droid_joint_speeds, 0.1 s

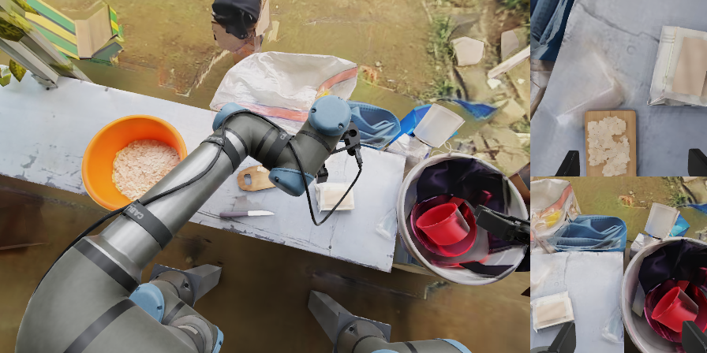R joints -73 -55 -111 -77 83 15, 378 -363 423, 50 1 -87, 1 -100 0, 88. L joints -110 -102 -100 -64 88 44, 486 -30 170, 4 -8 -100, -90 -43 0, 88. Camera 220 50 923, 24 6 -97, 24 -97 0

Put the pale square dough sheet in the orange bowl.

[0.00, 0.00, 0.00, 0.00, 0.00, 0.00, 0.00, -0.55, -0.40, 0.07, 0.20, 0.13, 0.04, 0.00]
